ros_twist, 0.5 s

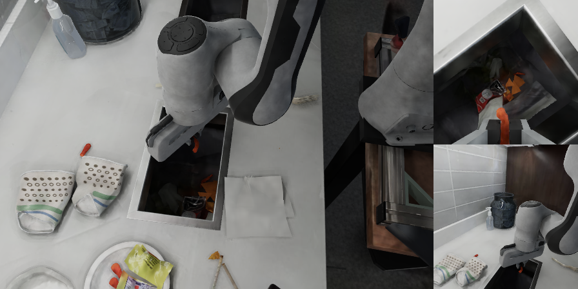R 426 162 38, 1 1 -100, -55 -84 -2, 7. Camera 312 501 667, 8 -46 -88, -98 -18 0

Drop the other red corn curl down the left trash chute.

twist: {linear: {x: 0.000, y: 0.000, z: 0.000}, angular: {x: 0.00, y: 0.00, z: 0.00}}
gripper: {position: 0.002}
